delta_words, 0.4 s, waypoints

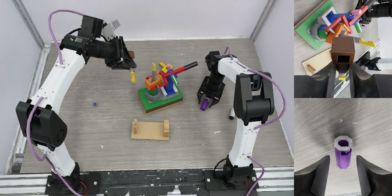R 259 933 525, -1 100 -2, 88 0 -47, 45. L -64 682 548, 71 61 35, 70 -68 -22, 20. Camera 959, -1 86 51, 100 1 0

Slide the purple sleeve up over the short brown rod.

R down 8 near 2 tipright 1 open 1 L right 0 tipaway 0 close 13
